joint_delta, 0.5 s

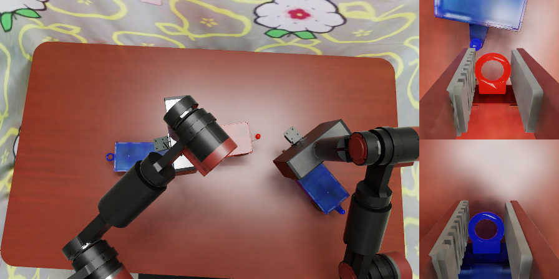R joints 128 -102 -90 -88 -5 118 -32, 403 -197 63, 14 10 -99, 60 -80 1, 21. L joints -123 -127 129 -66 6 119 -147, 408 67 98, -1 9 -100, 99 14 0, 21. Camera 294 2 805, 18 0 -98, -1 -100 0

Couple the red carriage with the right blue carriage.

R511517482516549509404479 L501502545515458486497479
